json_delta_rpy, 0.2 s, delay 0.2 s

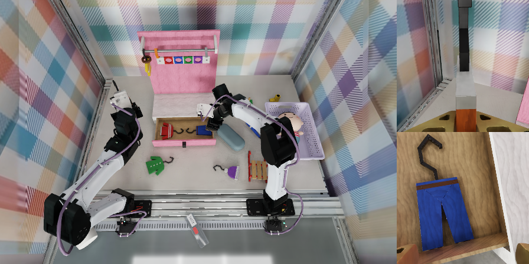R 392 -54 102, 23 42 -88, 97 -16 18, 64. L 353 294 312, 91 40 -8, 40 -91 1, 10. Camera -161 1 954, 50 0 -87, -1 -100 -1

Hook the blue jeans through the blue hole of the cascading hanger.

{"right": {"position": {"x": 0.7, "y": 1.6, "z": -5.1}, "rotation": {"roll": -0.6, "pitch": 0.6, "yaw": 0.7}, "grip": 0.70}, "left": {"grip": 0.00}}
